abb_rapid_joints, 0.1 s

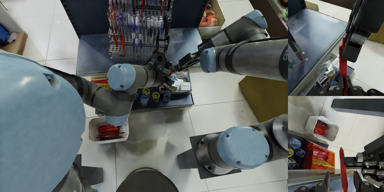R joints -87 -91 -140 -38 138 162, 352 -218 660, -4 75 -66, -35 61 71, 43. L joints -123 -109 -137 17 71 20, 336 -172 638, 35 -61 -71, -86 -50 0, 8. Camera -21 -15 1250, 41 -6 -91, -15 -99 0
T_ROB_R: MoveAbsJ [-86.9,-91.4,-139.9,-38.3,138.5,161.6], vmax, fine, tool0;
T_ROB_R: g_MoveTo 43.0;
T_ROB_L: MoveAbsJ [-123.0,-108.9,-137.1,17.4,71.4,19.6], vmax, fine, tool0;
T_ROB_L: g_MoveTo 7.8;

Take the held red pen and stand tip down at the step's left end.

T_ROB_R: g_MoveTo 39.6;
T_ROB_L: MoveAbsJ [-123.0,-108.9,-137.0,17.4,71.5,19.6], vmax, fine, tool0;
T_ROB_L: g_MoveTo 0.0;
